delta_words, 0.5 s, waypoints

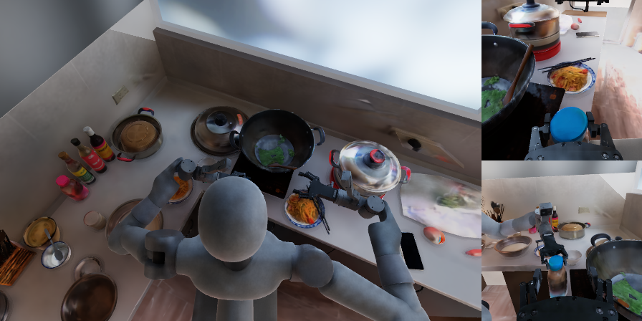R 229 851 409, -93 0 37, 37 0 93, 70. L 32 968 458, 94 35 -7, -7 -1 -100, 52. Camera 1145, 1 86 51, 100 -1 0

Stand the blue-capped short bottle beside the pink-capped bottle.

R right 1 away 1 tipaway 0 open 1 L up 14 away 1 tipaway 1 close 40
